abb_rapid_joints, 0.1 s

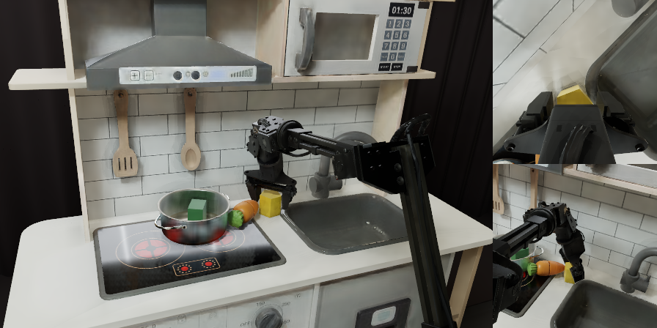R joints 3 27 -19 -17 71 56, 438 -22 32, 21 -26 -94, -76 -65 1, 51. Camera -188 336 384, 84 -40 -37, -42 -91 4
MoveAbsJ [2.8,26.9,-19.5,-16.7,71.1,55.7], vmax, fine, tool0;
g_MoveTo 50.6;

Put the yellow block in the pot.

MoveAbsJ [2.8,26.9,-19.4,-16.8,71.0,55.8], vmax, fine, tool0;
g_MoveTo 51.2;
